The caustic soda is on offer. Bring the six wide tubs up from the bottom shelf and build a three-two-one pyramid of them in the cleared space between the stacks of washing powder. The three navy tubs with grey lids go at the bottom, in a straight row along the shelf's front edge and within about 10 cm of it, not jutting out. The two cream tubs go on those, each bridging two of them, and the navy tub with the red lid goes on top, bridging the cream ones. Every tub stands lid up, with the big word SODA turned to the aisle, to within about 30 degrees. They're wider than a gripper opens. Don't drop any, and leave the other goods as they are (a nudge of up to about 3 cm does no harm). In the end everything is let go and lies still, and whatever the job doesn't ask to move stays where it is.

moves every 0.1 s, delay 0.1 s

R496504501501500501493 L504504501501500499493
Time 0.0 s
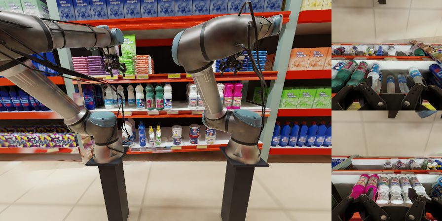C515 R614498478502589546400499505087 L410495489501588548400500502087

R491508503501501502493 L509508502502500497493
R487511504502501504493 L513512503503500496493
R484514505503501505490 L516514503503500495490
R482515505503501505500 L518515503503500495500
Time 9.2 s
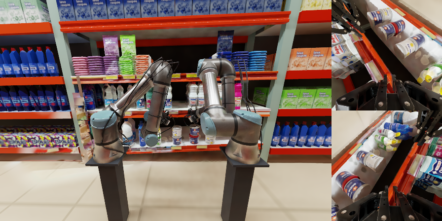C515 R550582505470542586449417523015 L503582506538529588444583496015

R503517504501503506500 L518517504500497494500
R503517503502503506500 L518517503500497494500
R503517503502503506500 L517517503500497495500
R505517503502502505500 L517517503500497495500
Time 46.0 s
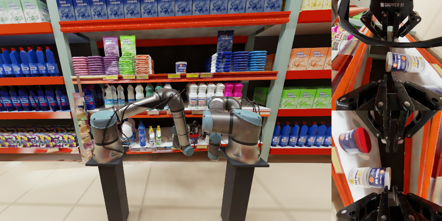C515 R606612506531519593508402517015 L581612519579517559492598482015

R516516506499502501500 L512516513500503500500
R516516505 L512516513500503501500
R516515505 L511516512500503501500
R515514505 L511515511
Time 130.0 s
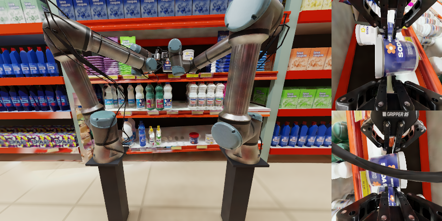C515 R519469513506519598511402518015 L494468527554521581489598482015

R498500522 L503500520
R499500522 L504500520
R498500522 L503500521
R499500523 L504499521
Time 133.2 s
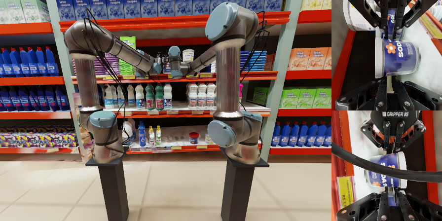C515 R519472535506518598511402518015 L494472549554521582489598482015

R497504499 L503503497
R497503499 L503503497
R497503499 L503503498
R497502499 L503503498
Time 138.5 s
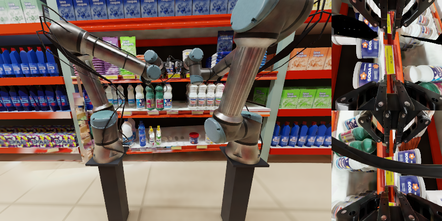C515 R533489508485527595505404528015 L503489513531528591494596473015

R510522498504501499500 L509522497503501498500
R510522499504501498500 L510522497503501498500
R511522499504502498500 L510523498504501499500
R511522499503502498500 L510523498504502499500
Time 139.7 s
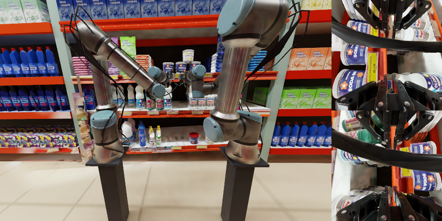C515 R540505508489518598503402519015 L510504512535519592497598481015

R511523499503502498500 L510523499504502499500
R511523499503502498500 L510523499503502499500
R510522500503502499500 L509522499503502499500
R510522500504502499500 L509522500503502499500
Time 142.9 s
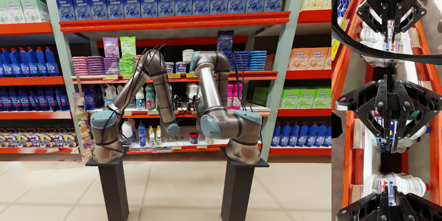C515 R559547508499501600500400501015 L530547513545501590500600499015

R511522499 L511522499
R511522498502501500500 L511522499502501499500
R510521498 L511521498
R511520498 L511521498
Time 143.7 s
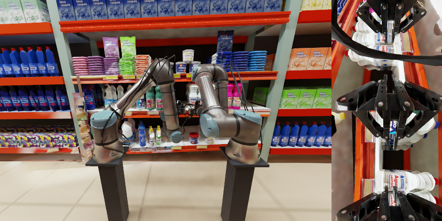C515 R565557508500499600500400499015 L535557512546499589500600501015

R512521498 L512521499
R512521498 L512521498
R511520498 L511520498501501500500
R511520498 L511520498
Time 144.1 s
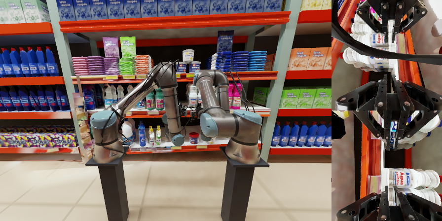C515 R567563507500499600500400499015 L538563512546499589500600502015

R511520498 L511521498
R511520498 L512521499
R512521498 L512521499
R512521498 L512521499
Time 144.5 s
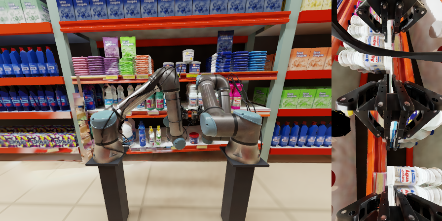C515 R570568507500498600500400498015 L541568512546498589500600502015

R512521498 L512521498
R512521498 L512521498
R511520499 L511520498
R512520499 L512520499500499500500
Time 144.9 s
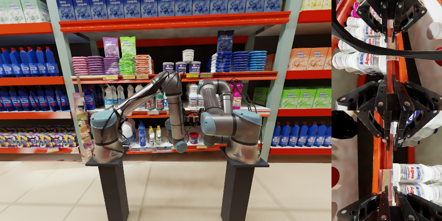C515 R573573507500498600500400498015 L544573512546498589500600502015

R512520499 L512520499
R512520498 L512521499
R512521498500499500500 L513521499499499500500
R512521498 L513522499
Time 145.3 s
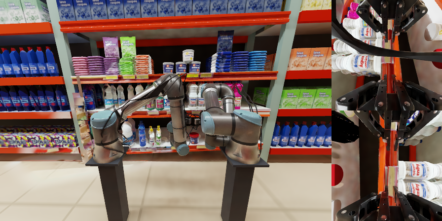C515 R576578506500498600500400498015 L546578512546498589500600502015

R513521498 L513522499
R513521498 L513522499
R512519499 L512520499
R512519499499499500500 L512520500499500500500
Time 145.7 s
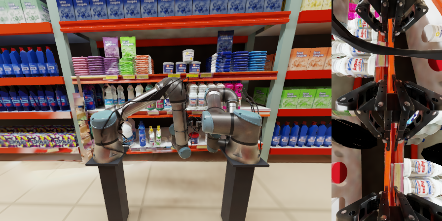C515 R579583506500499600500400499015 L549583512545499589500600502015

R512519499 L512520500
R512520499 L512521500
R513521499499500500500 L513521500498500500500
R513521499499500500500 L513521501
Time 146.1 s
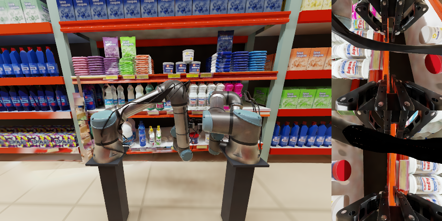C515 R582588506499499600500400499015 L552588512545499589500600501015

R513521499 L513521501
R513521500499499500500 L513521501
R512519500 L512520501498500500500
R512519500498499500500 L512520501
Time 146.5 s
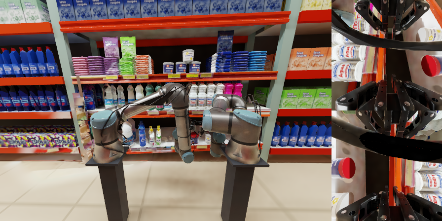C515 R585593506499500600500400500015 L555593512545500589499600500015

R513519500 L512520501
R513520500 L513521502
R513520500498500501500 L513521502498500500500
R513521501 L513521502
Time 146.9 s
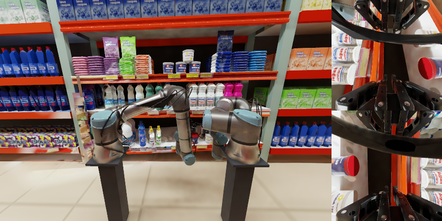C515 R588598506498502600500400502015 L558598513545502589499600499015

R513521501 L513521502
R513521501 L513521502498500500500
R513520501498500500500 L512520502
R513520501 L512520503
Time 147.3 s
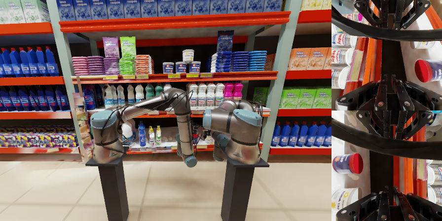C515 R591603506498503600501400503015 L561603513545503589499600497015

R513520501 L513520503498500501500
R513520501498500500500 L513520503
R513520501 L513521504
R513521502498500501500 L513521504498500501500
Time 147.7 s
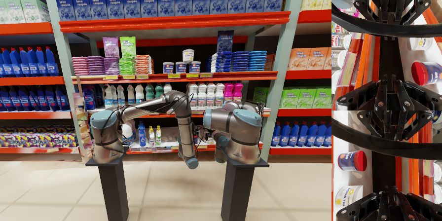C515 R594607506498504600501400504015 L565607514545504589499600496015

R514521502 L513521505
R514521502498499501500 L513521505498501501500
R513520502 L512520504
R513519502 L512520504498501500500
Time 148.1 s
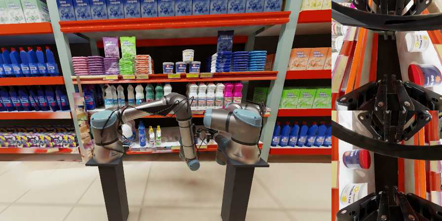C515 R597613507498506600502400506015 L568612515545506589498600494015

R513519502498500501500 L512520504498501500500
R513520502 L512520505497500500500
R514520502498500501500 L512520505
R514521502 L512520506497500501500
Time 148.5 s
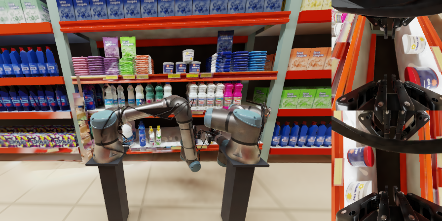C515 R600617507498507600503400507015 L571617516546508589497600493015

R514521502498500501500 L513521506
R514521502 L513521506
R513519502498500501500 L512520505498501501500
R513519503 L512520505
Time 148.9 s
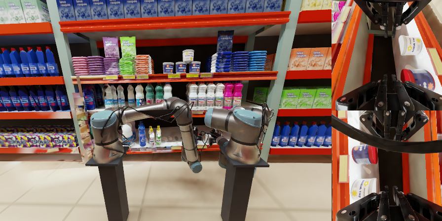C515 R604622508497509600504400509015 L574622518546510588497600491015

R513519503498500501500 L512519505498501501500
R513520503497500501500 L512520506
R513520503 L512520506498501501500
R514520503 L512520506
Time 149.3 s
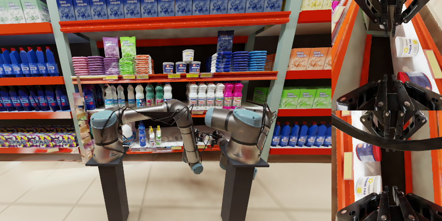C515 R607627508497510599505401511015 L577627519546511588496599489015

R514520503498500501500 L513521506497500501500
R514521503 L513521506
R513519502498499501500 L512520506497500501500
R513519502 L512519506
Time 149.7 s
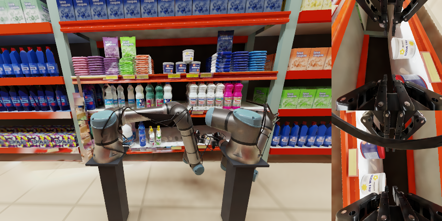C515 R610632509497512599505401512015 L580632520547513587495599488015

R513519502498499501500 L512519506498501501500
R513520503498500501500 L512519506
R513519503498500501500 L512519506498501501500
R513519503498500501500 L511518506
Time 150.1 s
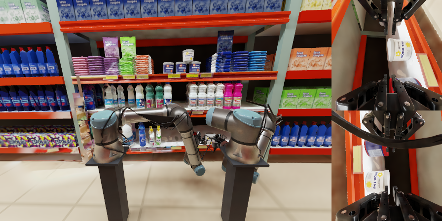C515 R613636510496514599506401514015 L583636522547515587494599486015

R512517503 L511517506498500501500
R511516502498500501500 L510516505
R510514502 L509515505498500501500
R509513502 L508513504
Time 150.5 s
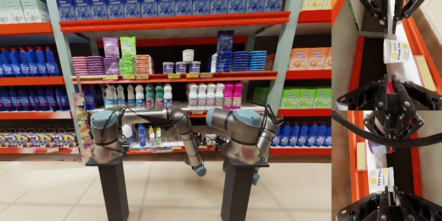C515 R616641510496515599507401515015 L585640523547517587493599485015

R508512502499500501500 L507512504
R506510501 L506510503
R506509501 L505509503499501501500
R505508501 L505508502
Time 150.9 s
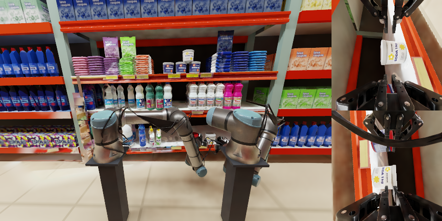C515 R618644511496516599508402516015 L587643524547518586492598484015

R505507501499500501500 L504507502
R505506501 L504507502
R504506501 L504506502
R504505501 L503506502
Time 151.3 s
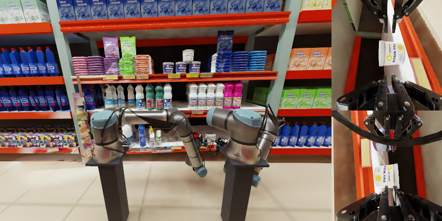C515 R619645511496517599509402517015 L588645525547519586491598483015

R503505501 L503505502
R503505501 L503505501499500500500
R503504501 L502504501
R503504501 L502504501
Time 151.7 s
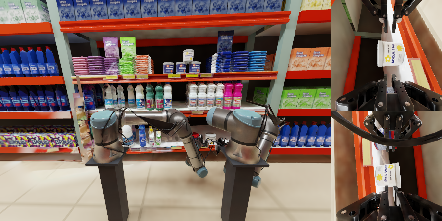C515 R620647511496517598509402517015 L589646525548519586491598483015

R503504500 L502504501
R503503500499500500500 L502504501
R502503500 L502504501
R502503500 L502504501
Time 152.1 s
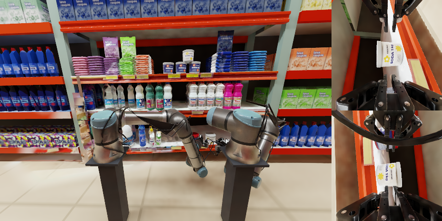C515 R621648511496517598509402517015 L590647525547520586491598482015

R502503501 L502503501499500501500
R502503501 L502503501
R502503501 L502503501
R503504501 L502503501
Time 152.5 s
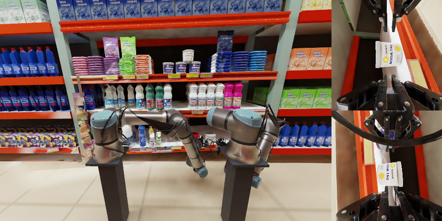C515 R621648511496518598509402518015 L590648526547521586490598482015

R502503500 L502502501
R502502500
hold
hold
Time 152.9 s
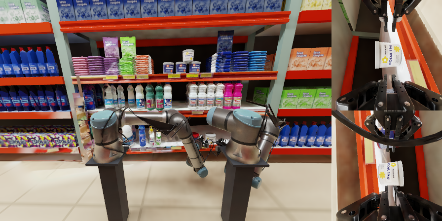C515 R622649511496518598509402518015 L591649526547521586490598482015

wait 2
R502500506 L503500505
R504499511 L505499510
R506499517 L508499515
R508498521 L510498519
R509497523 L511498521
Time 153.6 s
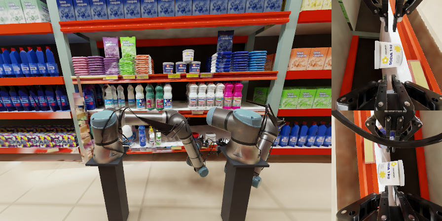C515 R622649513496518598509402518015 L592649528547521586490598481015

R509497523 L511498521
R508497523 L511499520
R507497520 L509499518
R507498519 L509499516
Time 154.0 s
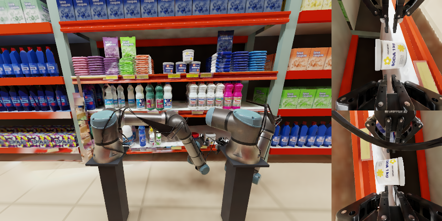C515 R624649518496518598509402518015 L594649533547521586490598481015

R507498517 L508499515
R507498516 L508500514
R506498515 L507500513
R506498514 L507500512
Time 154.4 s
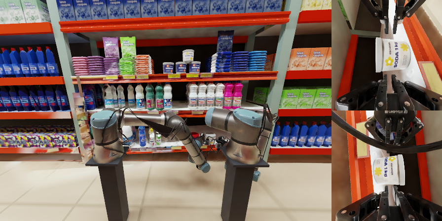C515 R626649522496518598509402518015 L596648537547521586490598481015

R505498512 L506500510
R504498510 L505500508
R504498509 L505500507
R504498508 L504500507
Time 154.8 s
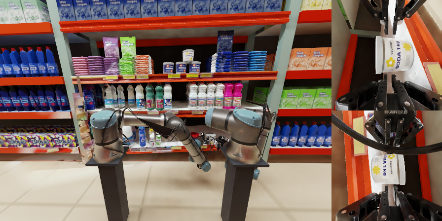C515 R627649525496518598509402518015 L598649539547521586490598481015

R504499508 L504500507
R503499508 L504500506
R502499508 L504500505
R501498507 L504499504
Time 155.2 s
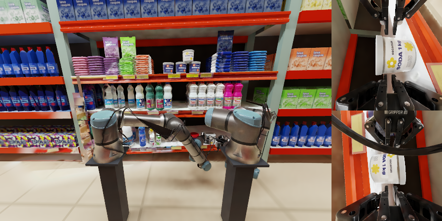C515 R628649527496518598509402518015 L599649541547521586490598481015

R500498506 L504499503
R500498506 L504499502
R499498505 L504500501
R498498504 L504500500
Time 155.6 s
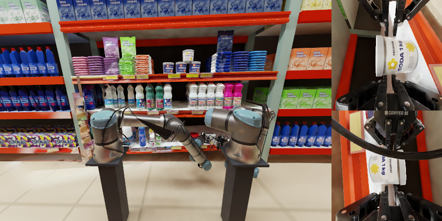C515 R628649528496518598509402518015 L600648542547521586490598481015

R497498503 L504500499
R497498503 L504500498
R497498503 L503500497
R497498502 L504500497
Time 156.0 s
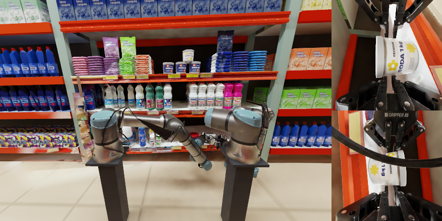C515 R627649529496518598509402518015 L601648542547521586490598481015

R497498502 L503500497
R496498502 L504500497
R496498502 L504500497
R496498502 L504500497
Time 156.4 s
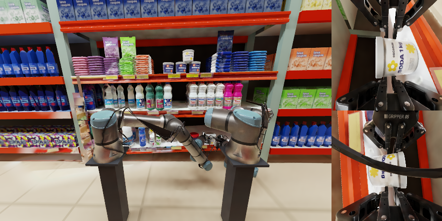C515 R627649529496518598509402518015 L601649541547521586490598481015

R497498502 L504499497
R497498502 L504499497
R497498502 L504499497
R498498502 L504499496
